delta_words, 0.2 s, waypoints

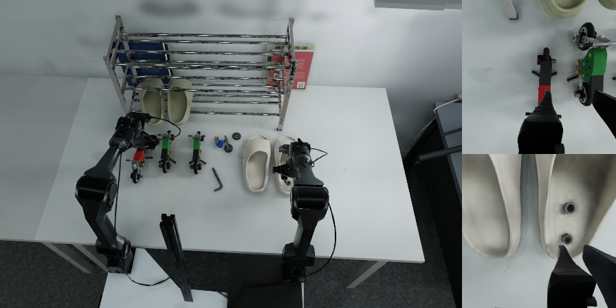R 205 1289 649, 0 100 0, 100 0 -4, 27. L -345 1212 758, -1 96 27, 100 4 -9, 60. Camera 1351, -1 86 51, 100 1 0

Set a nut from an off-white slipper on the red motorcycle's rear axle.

R up 1 tipaway 0 close 1 L left 32 down 4 near 12 tipnear 1 cw 1 tipright 1 close 1
